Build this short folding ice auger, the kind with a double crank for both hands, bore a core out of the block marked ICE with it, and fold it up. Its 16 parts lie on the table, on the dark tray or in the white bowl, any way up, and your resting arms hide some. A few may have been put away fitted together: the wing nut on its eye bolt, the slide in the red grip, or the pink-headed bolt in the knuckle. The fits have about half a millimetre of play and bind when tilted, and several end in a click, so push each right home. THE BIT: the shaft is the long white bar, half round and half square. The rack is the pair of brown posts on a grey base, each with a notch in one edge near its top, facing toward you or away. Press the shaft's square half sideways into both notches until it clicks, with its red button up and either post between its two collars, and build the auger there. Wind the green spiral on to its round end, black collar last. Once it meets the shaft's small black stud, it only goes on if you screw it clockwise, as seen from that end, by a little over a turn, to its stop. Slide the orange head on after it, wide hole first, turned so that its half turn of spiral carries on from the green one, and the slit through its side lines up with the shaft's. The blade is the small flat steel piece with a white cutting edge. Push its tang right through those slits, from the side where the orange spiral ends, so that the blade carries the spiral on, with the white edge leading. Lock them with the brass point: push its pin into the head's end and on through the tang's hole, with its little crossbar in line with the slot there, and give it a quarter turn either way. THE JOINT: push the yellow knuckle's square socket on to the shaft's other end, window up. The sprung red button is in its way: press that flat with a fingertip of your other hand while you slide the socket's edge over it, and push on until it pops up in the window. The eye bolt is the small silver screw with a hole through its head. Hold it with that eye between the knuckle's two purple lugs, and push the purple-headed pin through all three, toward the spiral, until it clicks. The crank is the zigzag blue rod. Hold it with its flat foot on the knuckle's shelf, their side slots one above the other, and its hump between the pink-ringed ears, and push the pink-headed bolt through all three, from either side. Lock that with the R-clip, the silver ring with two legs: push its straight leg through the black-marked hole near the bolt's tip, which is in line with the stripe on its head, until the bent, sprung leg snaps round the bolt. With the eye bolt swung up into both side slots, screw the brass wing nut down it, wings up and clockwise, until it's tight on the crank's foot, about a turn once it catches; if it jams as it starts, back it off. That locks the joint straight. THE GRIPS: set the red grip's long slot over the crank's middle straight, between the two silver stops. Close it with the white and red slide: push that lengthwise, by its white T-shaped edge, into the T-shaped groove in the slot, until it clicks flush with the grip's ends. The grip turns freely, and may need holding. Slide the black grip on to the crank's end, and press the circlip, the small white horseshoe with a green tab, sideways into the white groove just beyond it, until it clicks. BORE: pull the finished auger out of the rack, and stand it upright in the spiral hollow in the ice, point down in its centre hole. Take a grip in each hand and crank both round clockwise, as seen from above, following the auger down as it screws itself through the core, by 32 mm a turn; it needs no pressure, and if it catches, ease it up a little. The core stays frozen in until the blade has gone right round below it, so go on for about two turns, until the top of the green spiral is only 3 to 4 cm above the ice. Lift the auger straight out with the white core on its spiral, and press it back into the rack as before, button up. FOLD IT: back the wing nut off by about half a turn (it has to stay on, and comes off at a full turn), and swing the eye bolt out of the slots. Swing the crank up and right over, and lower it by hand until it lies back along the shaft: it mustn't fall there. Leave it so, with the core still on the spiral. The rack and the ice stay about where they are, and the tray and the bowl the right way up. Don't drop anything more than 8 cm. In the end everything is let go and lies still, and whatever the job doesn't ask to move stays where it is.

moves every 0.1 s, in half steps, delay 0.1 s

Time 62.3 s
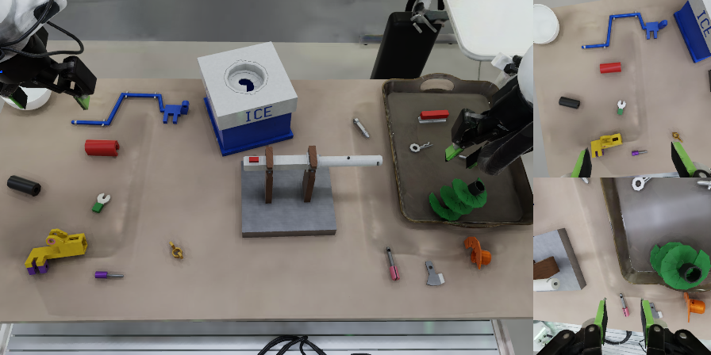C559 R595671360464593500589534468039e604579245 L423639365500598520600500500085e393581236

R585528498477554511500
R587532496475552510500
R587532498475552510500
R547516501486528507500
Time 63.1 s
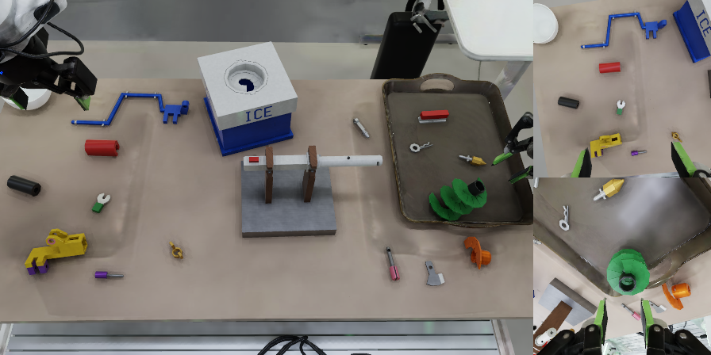C559 R615679360456590500562530428039e606579253 L423639365500598520600500500085e393581235

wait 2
R490524500
R480544499
R482542500
R487530503
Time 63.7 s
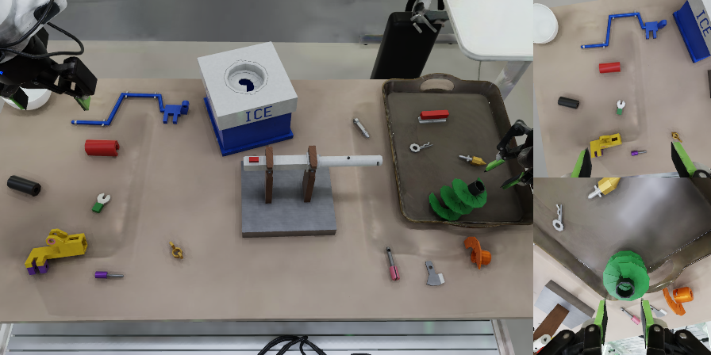C559 R612685359456590500562530428039e606579254 L423639365500598520600500500085e393581235

R489522502500502498500
R486530499
R489522502
R493514502
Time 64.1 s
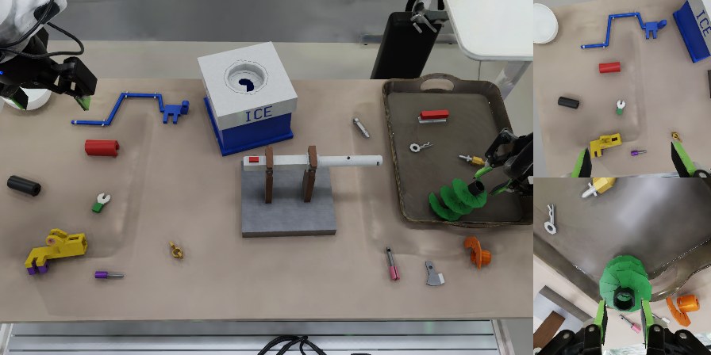C559 R610689359457590500562530427039e606579255 L423639365500598520600500500085e393581235

R493514502
R492516500
R494510501
R496508501
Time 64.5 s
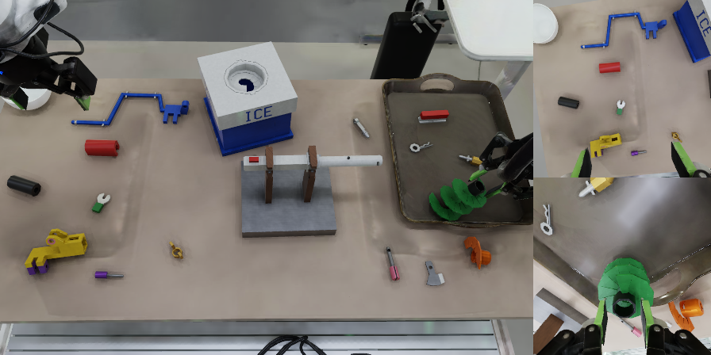C559 R609692359457590500562530427039e606579256 L423639365500598520600500500085e393581235

R493510502
R491516502
R493512502
R498506501
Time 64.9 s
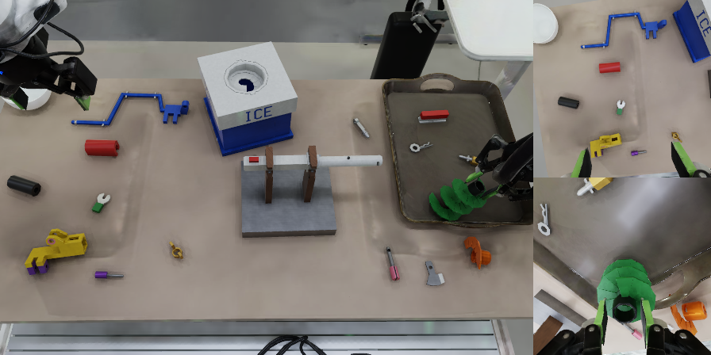C559 R608694359457590500562530427039e606579257 L423639365500598520600500500085e393581235

hold
hold
hold
R500500500500500500461
R500500500500500500461
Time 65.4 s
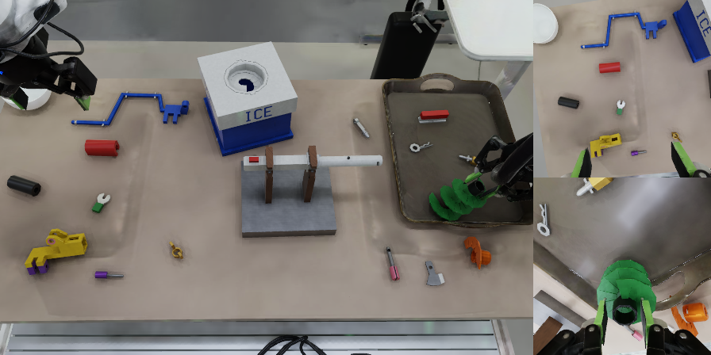C559 R607694359457590500562530427037e606579257 L423639365500598520600500500085e393581235

R500500500500500500464
R500500500500500500473
R500500500500500500473
R500500500500500500473
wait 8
R500478500
R500456500
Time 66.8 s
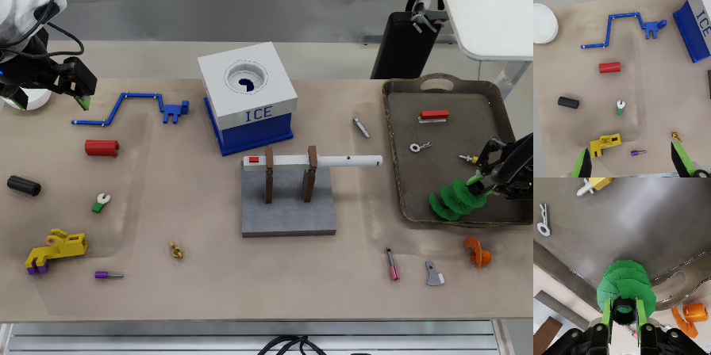C559 R607694360457590500562530427026e606579256 L423639365500598520600500500085e393581235

R500438498
R503442497
R501470496
R500492498
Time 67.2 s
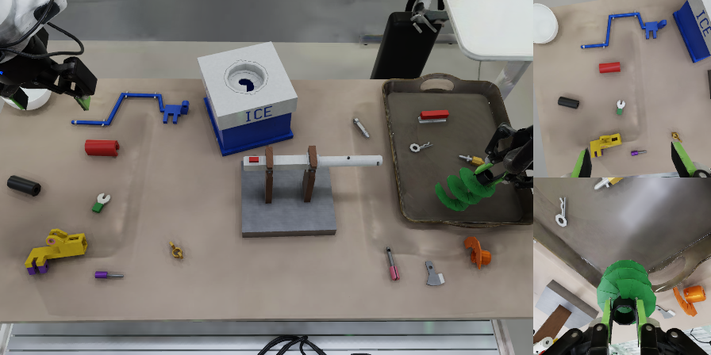C559 R607683360456590501562530427026e605579252 L423639365500598520600500500085e393581235

R500504498
hold
hold
hold
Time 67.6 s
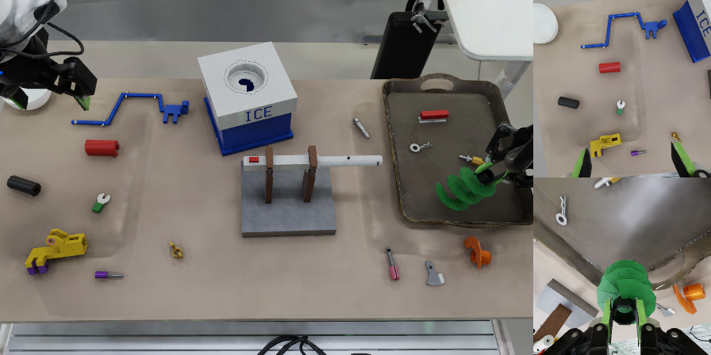C559 R607683360456590500562530427026e606579252 L423639365500598520600500500085e393581235

R493496502509482514490 L544502488500508498500
R486494505520462529490 L588506476503516497500
R486494509524458537490 L610508469505518497500
R485496511527460533490 L599508472505516495500
R477492511529462534490 L597506474503516495500
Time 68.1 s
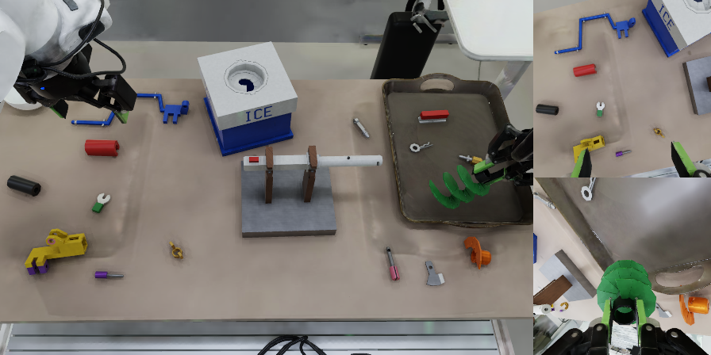C559 R605682360440580499570552451026e608579258 L441640360505598522599498488085e392581234

R481492510531464534490 L601506473503516495500
R485494511535466535490 L605508474505516497500
R483494510537468536490 L603508475505516495500
R482494508539470534490 L605508474505516495500
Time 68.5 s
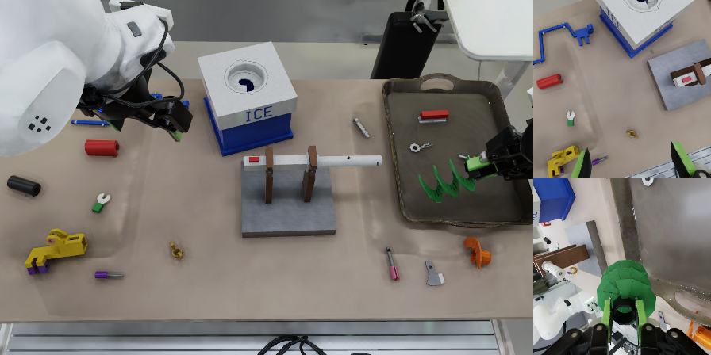C559 R600681362420560498560579490026e610581269 L465641353512596524596494474085e393581236

R484494508539472534490 L603506475505516495500
R484492508541476535490 L603506475505516497500
R487492511541478535490 L603506475505516497500
R487492509543482535490 L605504476505516495500
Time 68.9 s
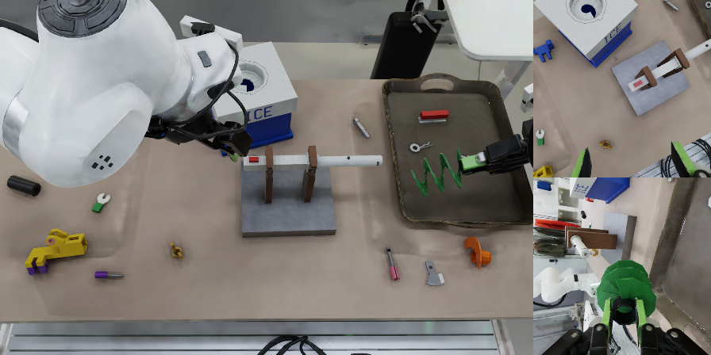C559 R596680363408539497537589527026e612584281 L487643347519595526592493461085e395580240

R486492509545482536490 L605506476507516496500
R486494509545486536490 L603506475507516498500
R485494511545490534490 L603506475507516498500
R485492511547494534490 L604506478507516498500
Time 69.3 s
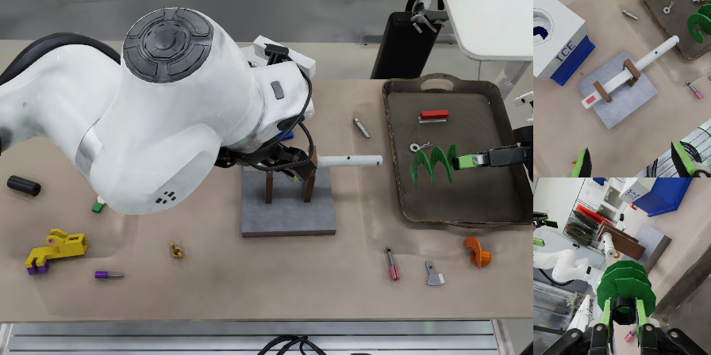C559 R593679365402518496513582555026e615589291 L507644341524593528586492450085e399579245

R486490507547494534490 L604508478509516498500
R478494505529496524490 L605506476509516498500
R468500505514498512490 L605504476507516496500
R460494503505500503490 L560502490505508497500
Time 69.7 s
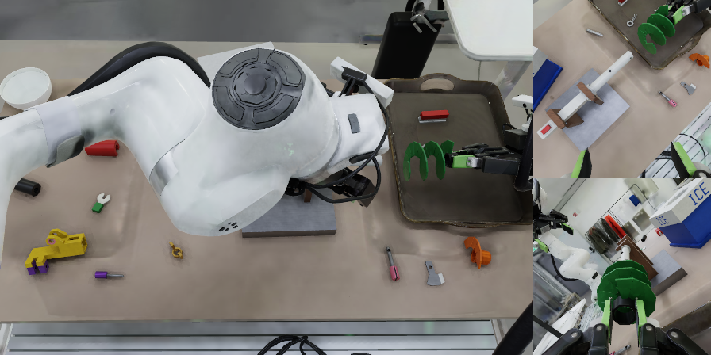C559 R588678366400499495495564576026e617594299 L531645334531590530578494438085e406579254

R461496499 L516502502
R478500499 L492496506
R492500500
hold
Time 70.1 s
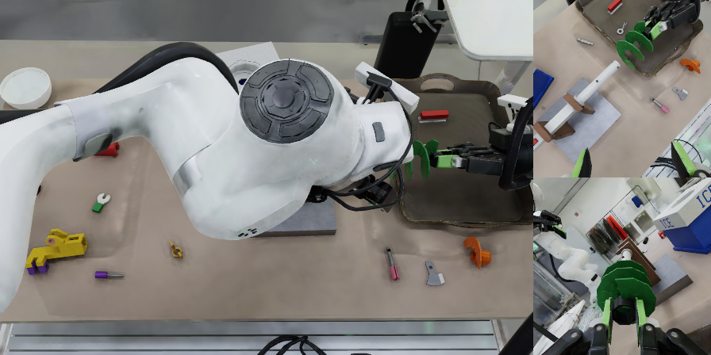C559 R583678366400499495495564576026e615593298 L533645335532590531578494437085e408580257

hold
hold
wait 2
R494498499502502500490
R488498499
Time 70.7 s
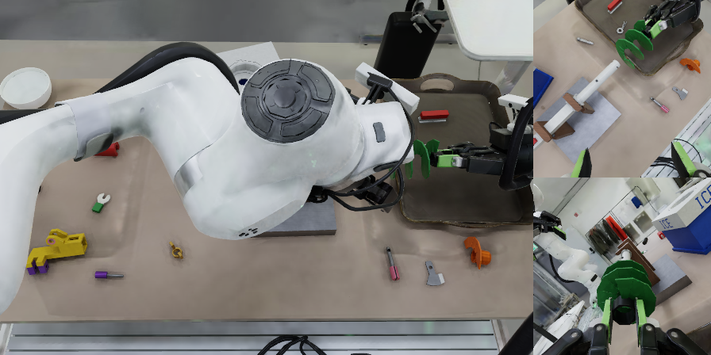C559 R583677366400498496496564577026e615593298 L533645335532590531578494437085e408580257

R484500498
R482502500
R484502500
R484500498
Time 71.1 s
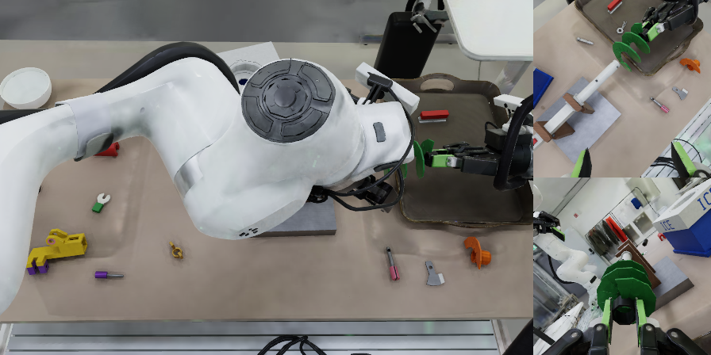C559 R580677366400498496496564577026e614592297 L533645335532590531578494437085e408580257

R488500499
R488500499
R485502501
R485502501
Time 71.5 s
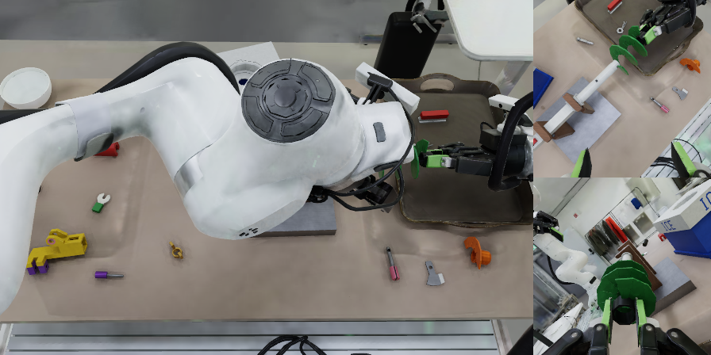C559 R578677366400498496496564577026e613592296 L533645335532590531578494437085e408580257

R492500500
hold
hold
hold
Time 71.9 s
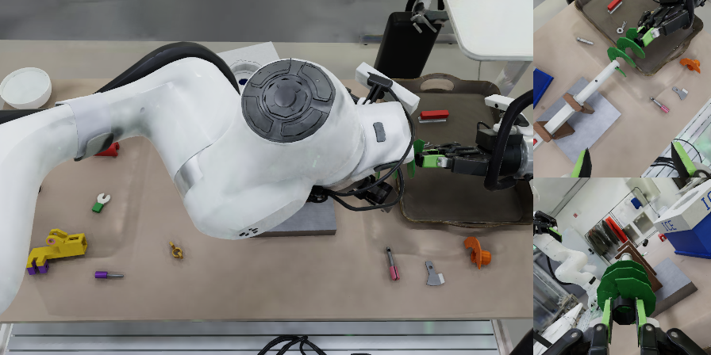C559 R576677366400498496496564577026e613591296 L533645335532590531578494437085e408580257

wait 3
R484500500
R465500500
R453500499
R455500499
R461500501
